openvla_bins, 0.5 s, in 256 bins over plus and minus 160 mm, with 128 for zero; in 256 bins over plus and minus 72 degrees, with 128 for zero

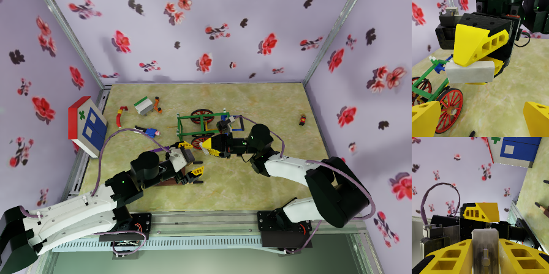R 0 32 694, -100 1 -3, -2 35 93, 23. L -37 72 688, 82 -31 48, 48 83 -29, 78. Camera 847, 0 -50 -86

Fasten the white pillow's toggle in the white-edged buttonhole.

128 128 128 128 128 128 0 138 123 133 128 128 128 212
